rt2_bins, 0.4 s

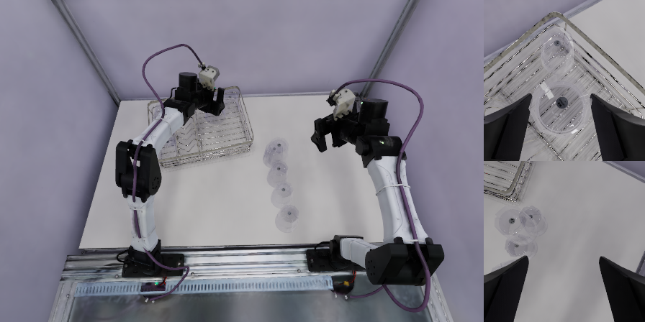R 335 -263 280, 76 38 -53, 46 -89 3, 90. L 564 97 187, 73 -48 -49, -55 -84 1, 71. Camera -156 -6 947, 51 1 -86, -3 -100 -2

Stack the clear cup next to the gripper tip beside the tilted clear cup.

0 119 94 134 137 113 122 0 93 113 131 128 129 132 168
